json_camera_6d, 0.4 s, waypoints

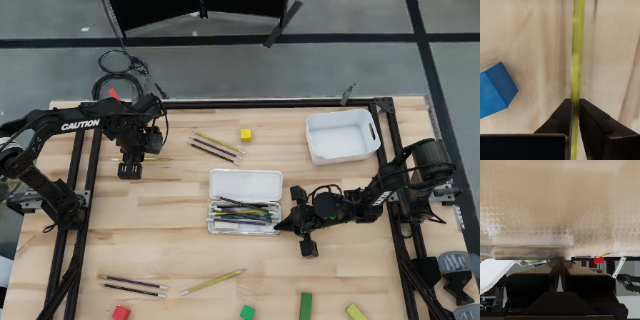R 106 185 1032, -86 30 41, 11 90 -42, 0. L -298 -5 1108, -1 43 90, 1 90 -43, 5. Camera 1035, -1 -42 -91
{"right": {"position": [0.106, 0.185, 1.032], "rotation": [0.491, 0.317, 0.812, 0.111, 0.901, -0.419], "gripper": 0.000}, "left": {"position": [-0.298, -0.005, 1.108], "rotation": [1.000, 0.000, 0.013, 0.005, 0.904, -0.427], "gripper": 0.005}}

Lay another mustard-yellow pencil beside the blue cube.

{"right": {"position": [0.109, 0.186, 1.035], "rotation": [0.519, 0.308, 0.797, 0.110, 0.901, -0.420], "gripper": 0.000}, "left": {"position": [-0.298, 0.000, 1.119], "rotation": [1.000, -0.002, 0.015, 0.008, 0.903, -0.431], "gripper": 0.000}}
